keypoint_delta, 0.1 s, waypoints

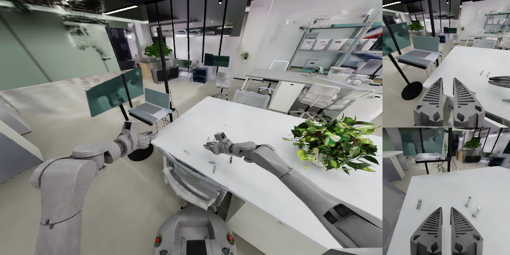R 112 597 544, -49 58 65, 80 0 60, 26. L -220 420 472, 21 47 86, 97 0 -23, 33. Base. Camera 666, 0 62 78, 100 0 0

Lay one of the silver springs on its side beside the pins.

R459509479487501481489501494 L499500500497499500506499498 B500500500
